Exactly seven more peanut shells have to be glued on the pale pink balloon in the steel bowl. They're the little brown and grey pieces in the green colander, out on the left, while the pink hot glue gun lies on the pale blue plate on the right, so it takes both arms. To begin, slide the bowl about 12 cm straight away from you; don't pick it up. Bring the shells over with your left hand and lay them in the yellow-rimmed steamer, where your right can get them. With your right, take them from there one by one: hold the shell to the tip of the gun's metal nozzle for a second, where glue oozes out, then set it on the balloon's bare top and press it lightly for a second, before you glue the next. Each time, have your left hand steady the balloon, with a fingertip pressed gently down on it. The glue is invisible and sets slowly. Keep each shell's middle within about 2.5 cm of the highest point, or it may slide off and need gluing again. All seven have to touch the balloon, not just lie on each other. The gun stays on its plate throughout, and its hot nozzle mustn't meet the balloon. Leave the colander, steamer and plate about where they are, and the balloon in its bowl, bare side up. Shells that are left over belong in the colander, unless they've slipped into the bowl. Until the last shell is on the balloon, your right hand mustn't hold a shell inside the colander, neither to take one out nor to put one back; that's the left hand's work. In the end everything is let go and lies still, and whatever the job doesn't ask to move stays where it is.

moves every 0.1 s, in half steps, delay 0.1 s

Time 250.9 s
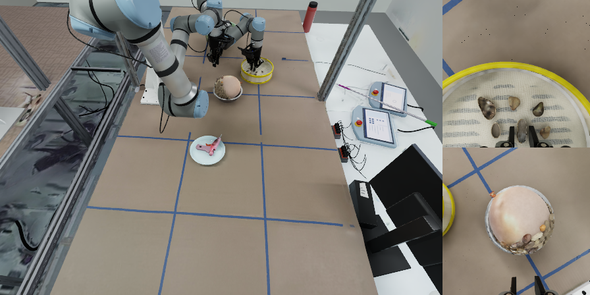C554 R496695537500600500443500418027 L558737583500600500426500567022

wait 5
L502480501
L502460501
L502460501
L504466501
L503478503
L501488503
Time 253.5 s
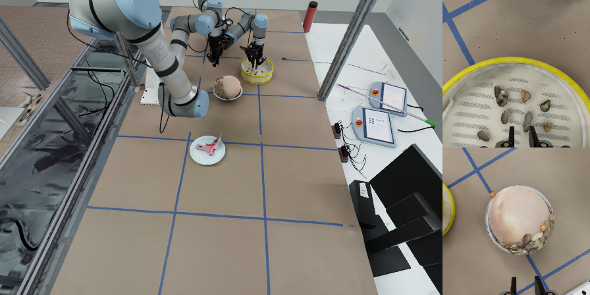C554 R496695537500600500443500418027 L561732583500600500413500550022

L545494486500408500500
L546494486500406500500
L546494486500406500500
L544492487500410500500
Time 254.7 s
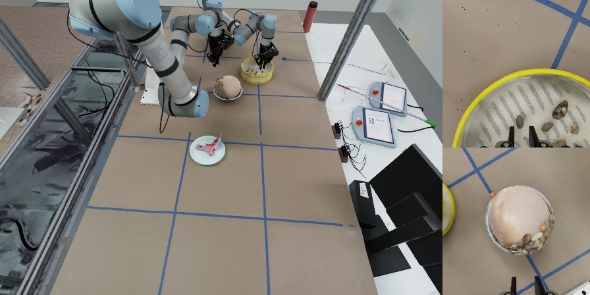C554 R496695537500600500443500418027 L573732580500600500406500466022

L503496497
L501496496
L501496498
hold
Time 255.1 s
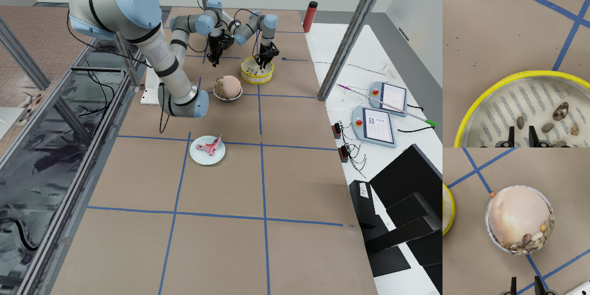C554 R496695537500600500443500418027 L574731579500600500406500465022

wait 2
L501504498
L501508496
L501512496
L502516494
L501514496
L499516497
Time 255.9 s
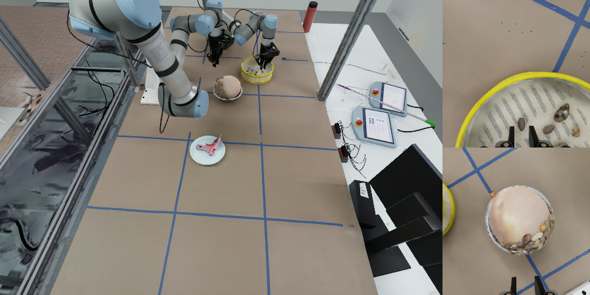C554 R496695537500600500443500418027 L574732579500600500406500465022

L497516497
L496516499
L496516499
L496516499
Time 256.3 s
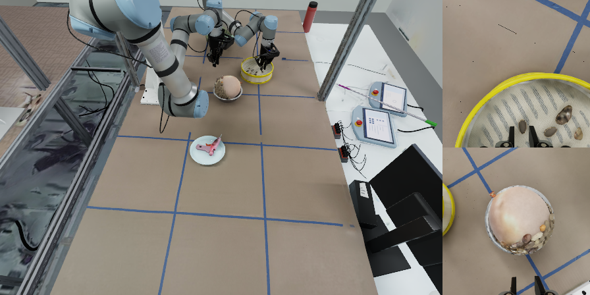C554 R496695537500600500443500418027 L574733579500600500406500465022

L496516499
L496514499
L496514499
L496512499
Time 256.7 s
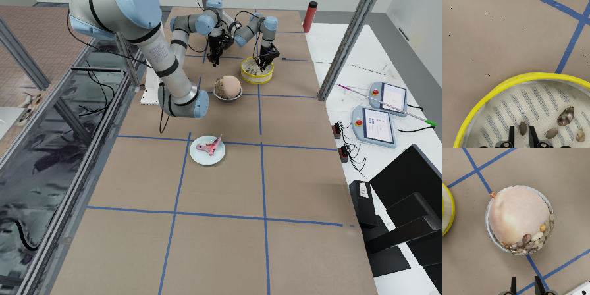C554 R496695537500600500443500418027 L574734579500600500406500465022

L496512499
L496512499
L496512499
L496512499
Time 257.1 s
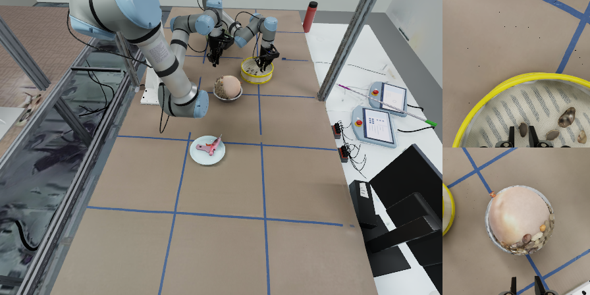C554 R496695537500600500443500418027 L574735579500600500406500465022

L496512499
L496512499
L496512499
L496512499
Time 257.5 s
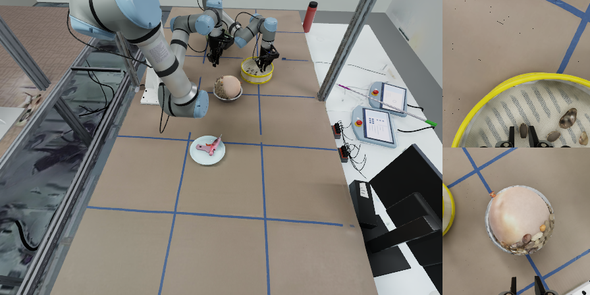C554 R496695537500600500443500418027 L574736579500600500406500465022

L496510499
L496508499
L496508499
L496506499
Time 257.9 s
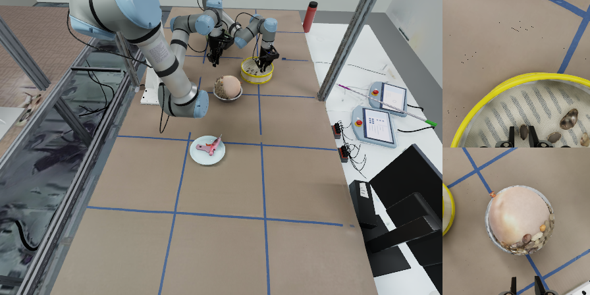C554 R496695537500600500443500418027 L574736579500600500406500465022

L496506499
L496504499
hold
hold
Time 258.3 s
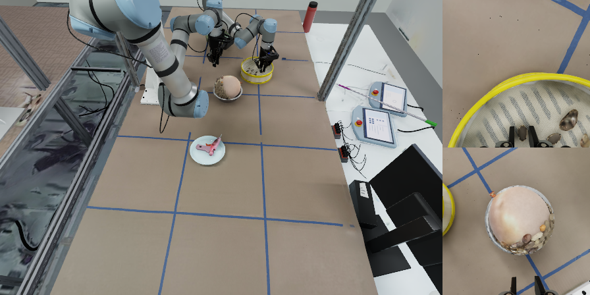C554 R496695537500600500443500418027 L574737579500600500406500465022

hold
hold
L500498500500500500478
L502498501500500500478
L502498501500500500478
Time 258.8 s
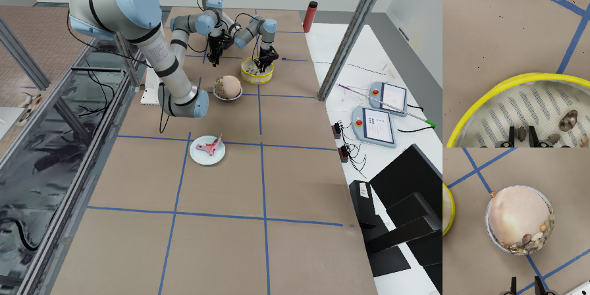C554 R496695537500600500443500418027 L574737579500600500406500465022

hold
L500498500500500500490
L500498500500500500490
L500498500500500500490
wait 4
L502494501
L502488501
L502476501
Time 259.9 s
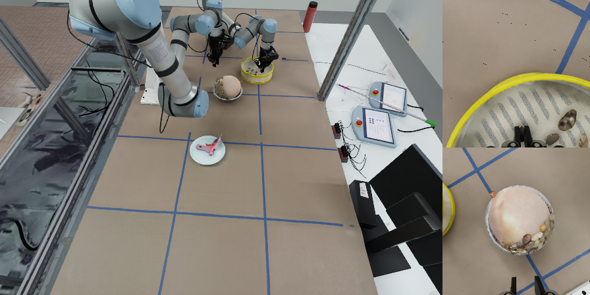C554 R496695537500600500443500418027 L574737579499600500406500465009

L502466501
L500470500
L499478502
L499488504
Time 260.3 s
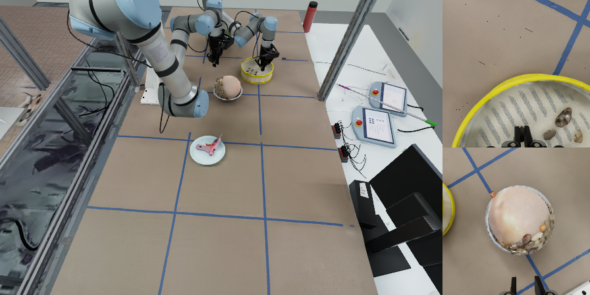C554 R496695537500600500443500418027 L574733578500600500406500465009

L499496504
hold
hold
hold
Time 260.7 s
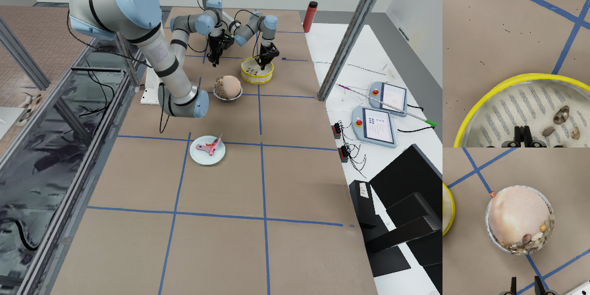C554 R496695537500600500443500418027 L574732579499600500406500465009

hold
L501502498500508500490
L500500496500518500490
L497500490500532500490
L496500488500546500490
L493502484500558500490
L491502479500570500490
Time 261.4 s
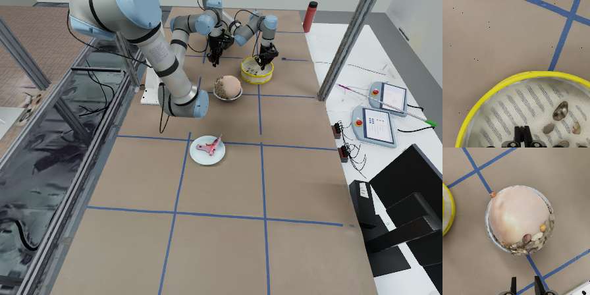C554 R496695537500600500443500418027 L574732579500600500403500476009

L488504476500578500490
L487504473500586500490
L487502473500590500490
L485502473500592500490
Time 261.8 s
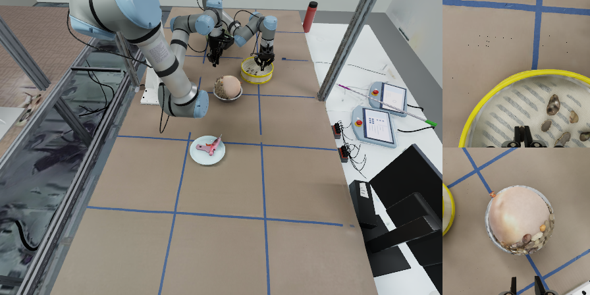C554 R496695537500600500443500418027 L573732577500600500400500507009

L485502473500594500490
L486502471500592500490
L486502471500590500490
L487502473500584500490
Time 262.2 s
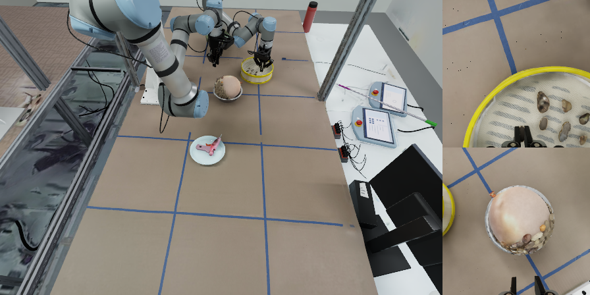C554 R496695537500600500443500418027 L572733574500600501410500543009

L488502476500576500490
L489500478500566500490
L490500481500554500490
L491500484498538499490
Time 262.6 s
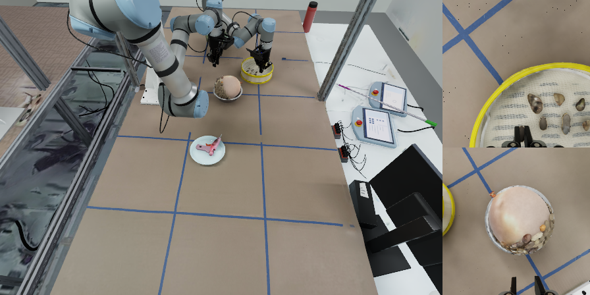C554 R496695537500600500443500418027 L571733572500600501428499570009

L493500486498526499490
L496500490498514499490
L496500490500508500490
L497502492
